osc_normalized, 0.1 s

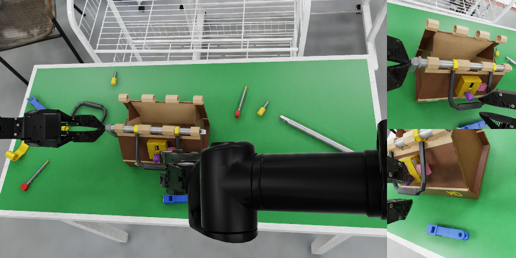R 394 19 158, 30 52 -80, -92 -5 -38, 23. L 476 180 179, 35 -51 -79, -92 -3 -39, 0. Camera 157 -198 915, 40 19 -90, 10 -98 -16

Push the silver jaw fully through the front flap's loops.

[-0.007, -0.002, -0.002, -0.001, 0.004, 0.002, 0.50, 0.004, -0.016, -0.004, 0.000, 0.000, 0.000, 1.00]
